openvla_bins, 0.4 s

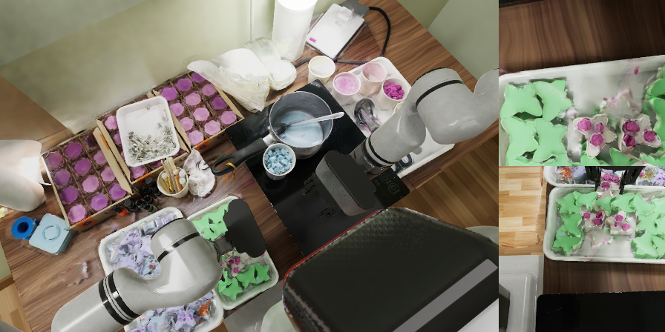R 141 75 653, -31 47 82, -51 -82 28, 51. L -75 211 673, 0 32 95, 35 88 -30, 30. Camera 773, 0 -32 -95

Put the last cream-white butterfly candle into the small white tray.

128 128 128 128 128 128 202 136 126 130 128 128 128 69
